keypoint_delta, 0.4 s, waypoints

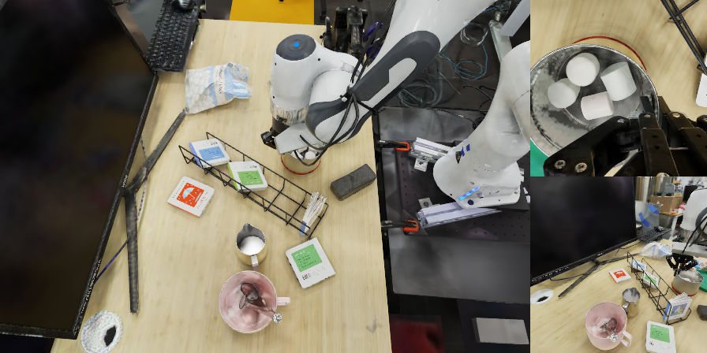R 54 772 485, -1 100 0, -95 -1 -31, 8. Camera 854, 0 89 46, 100 0 0

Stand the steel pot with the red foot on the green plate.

R505469499494500499509500504
